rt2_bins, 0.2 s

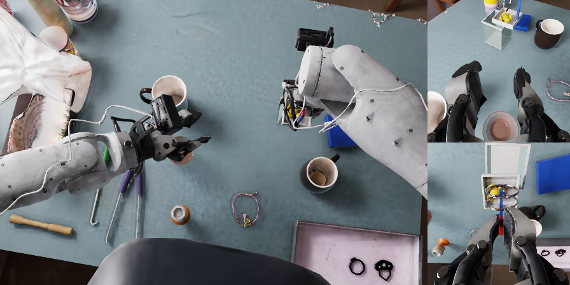R 506 -146 197, 18 0 -98, 3 -100 0, 5. L 414 61 187, 50 -81 -31, -85 -53 1, 38. Camera 189 -6 1039, 23 4 -97, 17 -99 0

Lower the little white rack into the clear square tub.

0 130 127 128 128 129 126 255 128 128 128 128 128 128 175
